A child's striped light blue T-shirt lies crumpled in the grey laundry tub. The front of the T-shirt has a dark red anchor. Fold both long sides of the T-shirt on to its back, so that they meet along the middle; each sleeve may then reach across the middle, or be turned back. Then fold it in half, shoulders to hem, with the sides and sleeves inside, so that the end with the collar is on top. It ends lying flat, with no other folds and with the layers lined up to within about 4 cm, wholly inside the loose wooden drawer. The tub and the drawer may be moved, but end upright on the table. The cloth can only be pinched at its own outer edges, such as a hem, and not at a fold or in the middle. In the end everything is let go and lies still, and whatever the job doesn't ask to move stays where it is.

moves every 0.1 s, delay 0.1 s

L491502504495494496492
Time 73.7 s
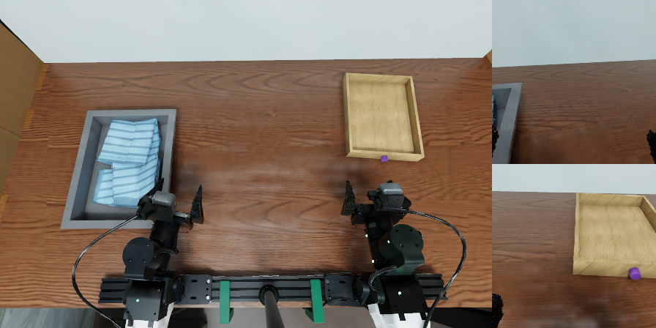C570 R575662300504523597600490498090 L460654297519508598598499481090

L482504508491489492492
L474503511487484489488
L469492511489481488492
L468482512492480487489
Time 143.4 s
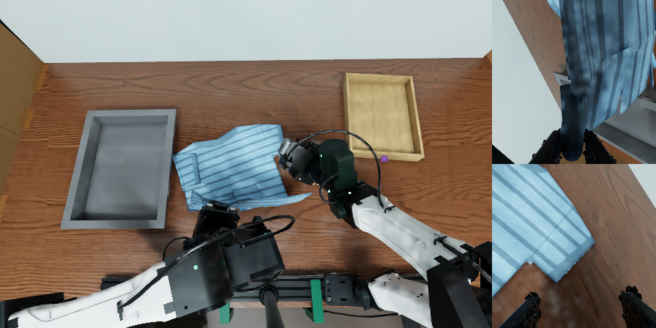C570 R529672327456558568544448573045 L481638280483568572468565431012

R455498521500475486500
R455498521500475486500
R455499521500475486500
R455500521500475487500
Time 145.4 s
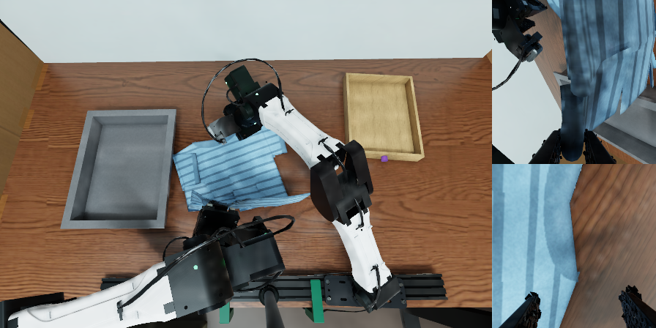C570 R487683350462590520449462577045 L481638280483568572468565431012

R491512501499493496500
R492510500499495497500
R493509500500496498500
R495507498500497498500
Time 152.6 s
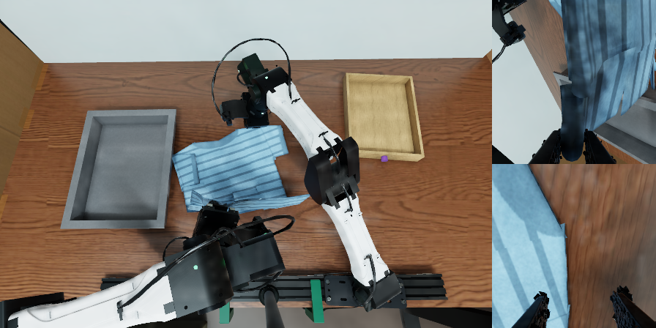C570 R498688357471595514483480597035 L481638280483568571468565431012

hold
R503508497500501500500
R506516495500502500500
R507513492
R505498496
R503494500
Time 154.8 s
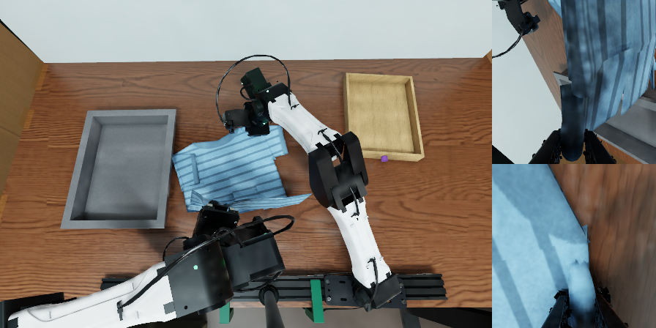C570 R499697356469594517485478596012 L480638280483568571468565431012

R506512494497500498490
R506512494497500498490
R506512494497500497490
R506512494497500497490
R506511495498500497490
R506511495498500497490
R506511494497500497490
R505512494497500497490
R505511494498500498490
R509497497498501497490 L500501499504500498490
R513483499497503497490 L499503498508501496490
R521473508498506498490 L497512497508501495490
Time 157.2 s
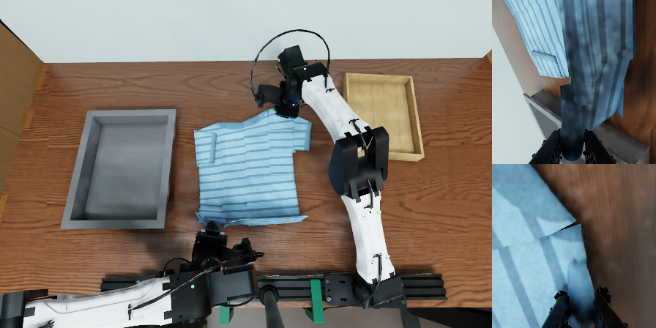C570 R526692370478595524515479597011 L476668273495566575476572435012

R507494516506503501490 L500518497499498495490
R505493514506501501490 L501516497499499495490
R505496510505501500490 L500517497499499496490
R505500507503500500490 L500515497499499496490
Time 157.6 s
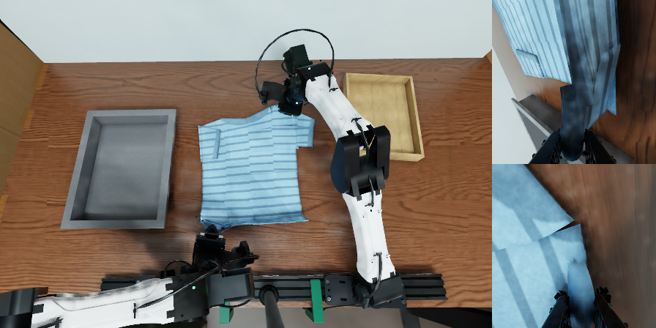C570 R528693374479593528518475595011 L475674272497566575478573435012

R505500505 L500512497499498496490
R504499506 L501511498499498496490
R504500506503499499490 L501510498499498496490
R503501506503499499490 L500511498499499496490
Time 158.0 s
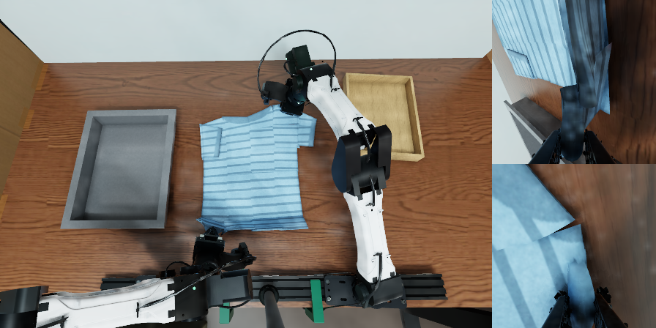C570 R530694375479593529519475595011 L475678271498567575480573434012

R504501505 L501511498499499497490
R503500504 L501507498
R503499504 L502504499
R502499504 L501503499
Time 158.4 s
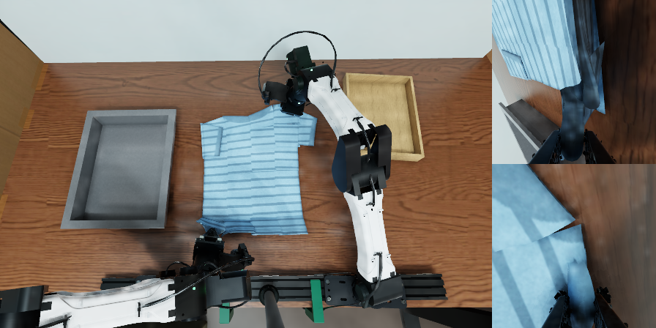C570 R530695375479593530519474595011 L475680271499567574481573434012

R502497504 L501503500
R501497504 L501503500
R501497504 L501502500
R501497503
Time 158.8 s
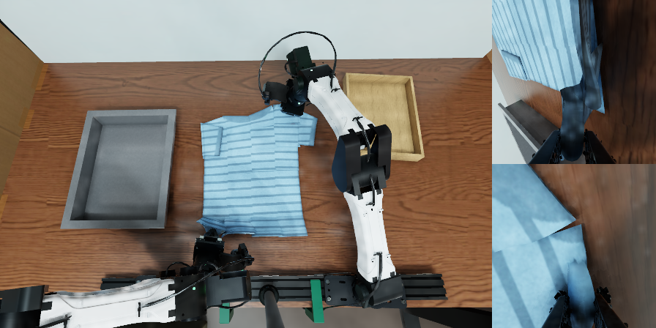C570 R531695375479593530518474595011 L475681271499567574482573434012

R501498503
R501498502
R500498501
R500498501
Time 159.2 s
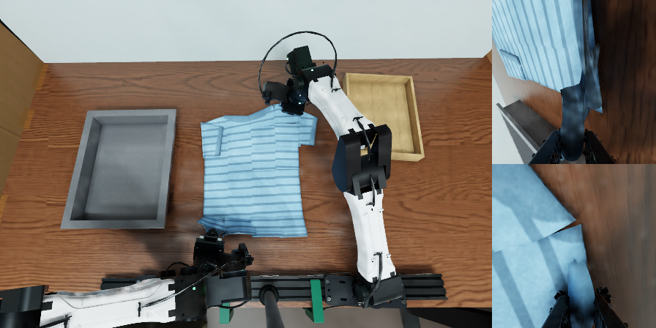C570 R531695376479593530518473595011 L475681271500567574483573434012

R499498501
R499498501
R499498501
R499498501
R499498501
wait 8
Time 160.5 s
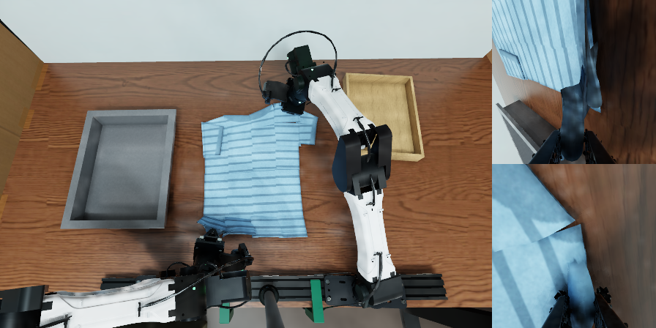C570 R531694376479593531518472594011 L475681271500567574483573434012

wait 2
R500500499500500500525 L500500500500500500530
R500500499500500500525 L501500500500500500530
R500500499500500500518 L500500500500500500520
hold
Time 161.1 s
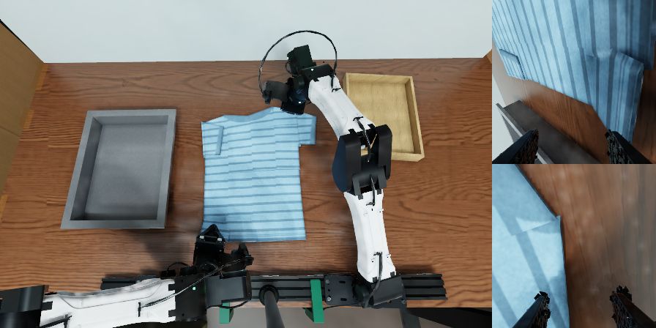C570 R531694376480593531518472594035 L475681271500567574483573434040

hold
hold
R500490498497508501500 L500485497497494496500
R501480496495515501500 L500469494493487492500
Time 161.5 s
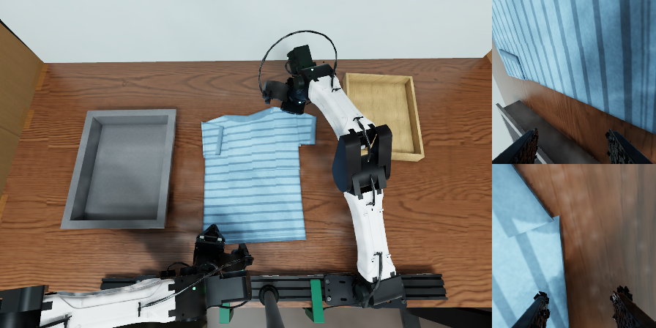C570 R531694376480593531518473594035 L475681271499568574483572433040

R500471497496522503500 L507462507490482486500
R499469498498525503500 L513465522490479480500
R500474490496526503506 L508480533489481484500
R498473486496526503506 L507490537488486488500
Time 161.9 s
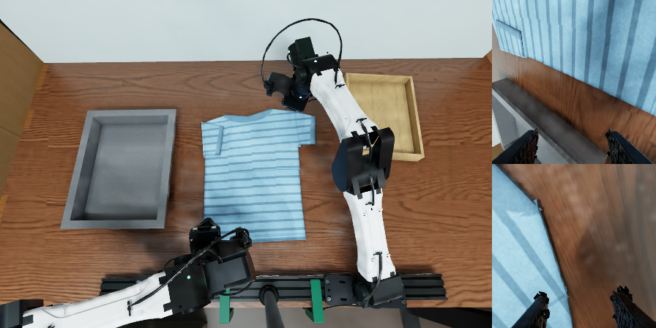C570 R534688374485595528537479590037 L474672275491574567508567426040

R495475488498519502500 L507495526490494493500
R494470486499519503500 L508498526489495493500
R495464483499520503500 L509498532489492490500
R496465484499517502500 L510494529492493490500
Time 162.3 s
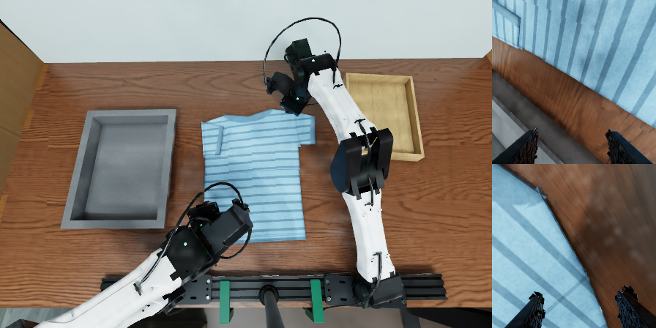C570 R534687369490597523556486582041 L474672285487582556527558423040

R496468481498518502500 L510495530492493490500
R497473478496519502500 L510495535491491488500
R496476481497516501500 L510494532494492489500
R496475481497517501500 L511494533494491488500
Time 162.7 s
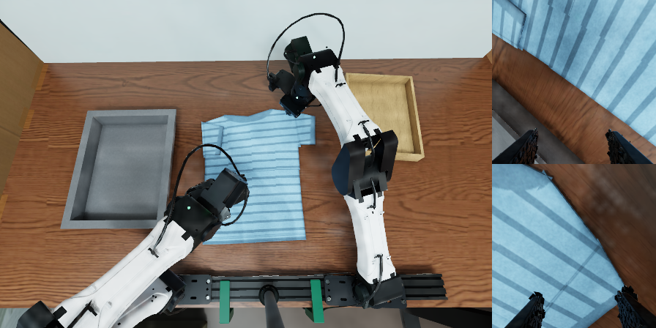C570 R535682364493598519570491571041 L474673295487588546542547423040

R497475478495518501500 L510494537493489487500
R496474483497515501500 L509494533494490489500
R495470486500516501500 L508495533493488488500
R495469484499518501500 L508495537492486487500
